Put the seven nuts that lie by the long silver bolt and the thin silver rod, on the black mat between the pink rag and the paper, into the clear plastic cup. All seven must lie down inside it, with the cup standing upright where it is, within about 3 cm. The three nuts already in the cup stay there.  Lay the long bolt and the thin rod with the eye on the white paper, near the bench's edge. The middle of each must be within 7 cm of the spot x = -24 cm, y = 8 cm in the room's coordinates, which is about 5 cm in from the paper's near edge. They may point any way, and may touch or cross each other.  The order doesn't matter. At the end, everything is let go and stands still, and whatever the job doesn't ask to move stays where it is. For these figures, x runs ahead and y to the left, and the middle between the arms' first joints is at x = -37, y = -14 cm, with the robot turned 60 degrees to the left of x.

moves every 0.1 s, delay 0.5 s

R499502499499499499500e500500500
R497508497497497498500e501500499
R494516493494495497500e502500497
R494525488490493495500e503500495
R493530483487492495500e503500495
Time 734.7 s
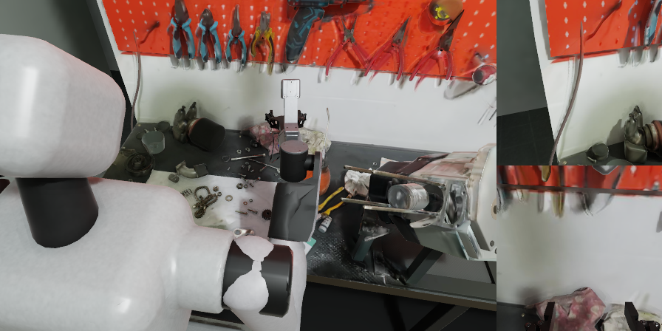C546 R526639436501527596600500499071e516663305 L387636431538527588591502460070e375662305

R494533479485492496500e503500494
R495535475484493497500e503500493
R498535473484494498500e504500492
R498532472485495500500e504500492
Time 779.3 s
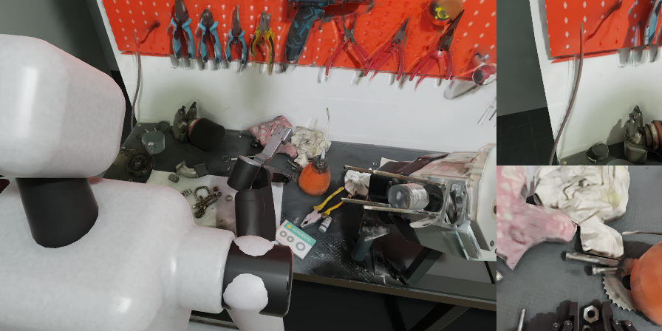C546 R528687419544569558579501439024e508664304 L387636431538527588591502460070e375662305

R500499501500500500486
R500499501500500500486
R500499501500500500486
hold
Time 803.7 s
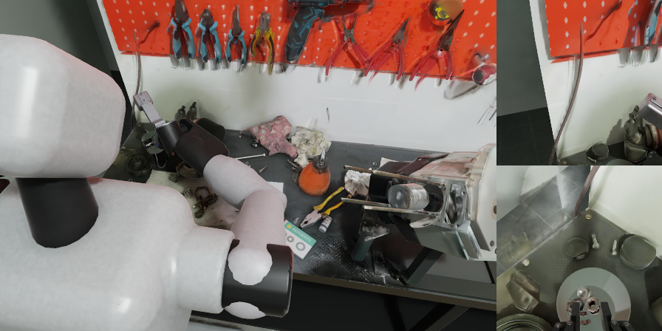C546 R420679450455565562581500559020e507635352 L387636431538527588591502460070e375662305

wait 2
R502492497
R503484494
R514479482500506501500
R524480472500512501500
R534491463499511502500
R543498461499508502500
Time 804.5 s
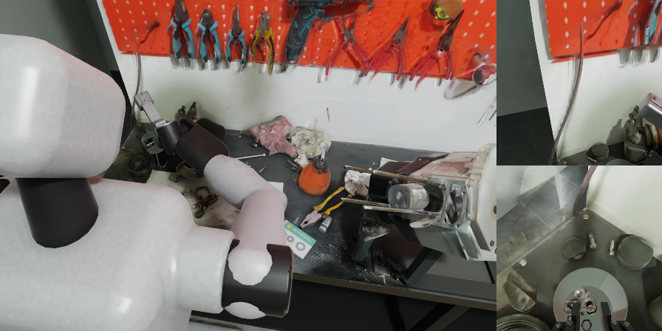C546 R420678450456565562581500558020e508635352 L387636431538527588591502460070e375662305

R553504465499506501500
R555505467499504500500
R559507476499504500500
R561508483499505500500
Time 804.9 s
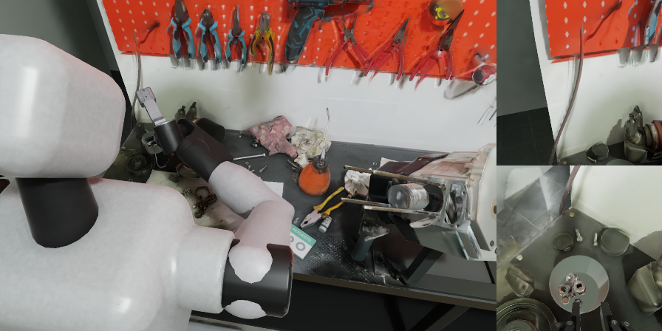C546 R428671443463564567587499549020e513640347 L387636431538527588591502460070e375662305

R564510490499505499500
R563511494499504499500
R565512499499504499500
R565512502498504499500
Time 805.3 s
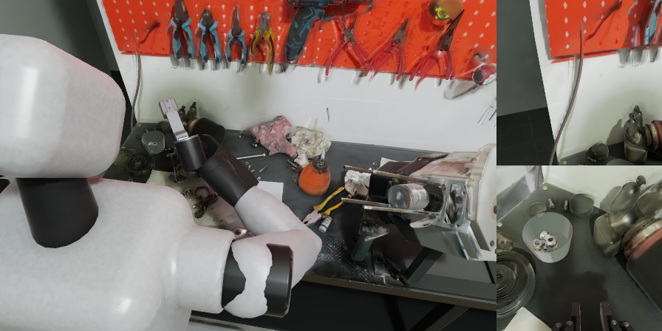C546 R448671430468564569591500542020e528647333 L387636431538527588591502460070e375662305

R562512503498504499500
R558511504499504499500
R543509502499503499500
R529506501
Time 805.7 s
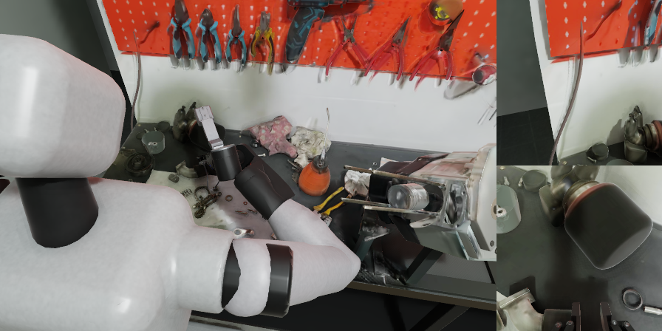C546 R472674427472565570593500537020e544645323 L387636431538527588591502460070e375662305

R513503500
R506502500e499503497
Re497505498
R499501499
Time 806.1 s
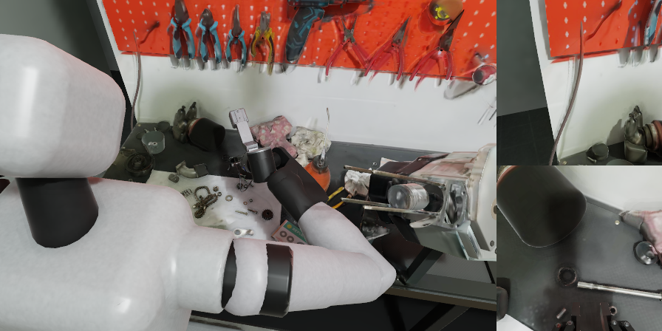C546 R494678429475566570594500533020e554638316 L387636431538527588591502460070e375662305

hold
hold
hold
R498506505498501500500
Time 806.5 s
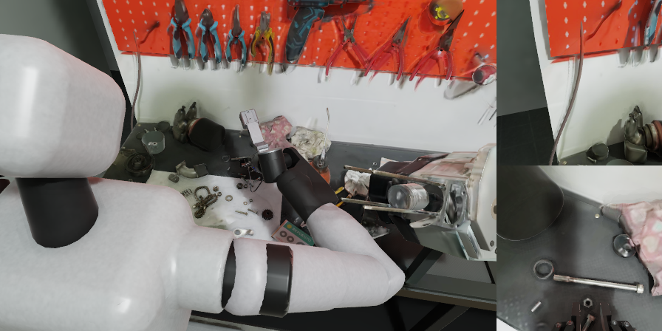C546 R500679430477567571595499532020e557637314 L387636431538527588591502460070e375662305

R497510509
R496509511499502499500
R497508508
R496507505499500500500
R498507503
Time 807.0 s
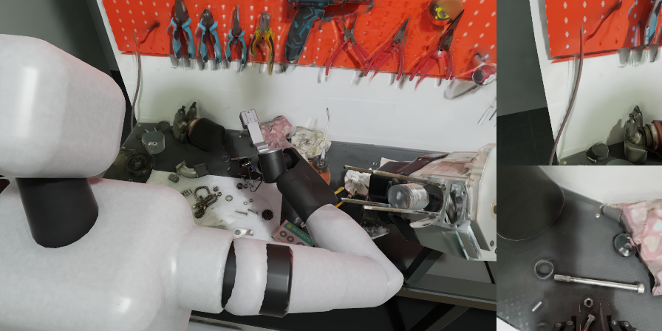C546 R499680430477567570595500532020e556638314 L387636431538527588591502460070e375662305

R498507503
R498507503499501500500
R498506503
R498503502
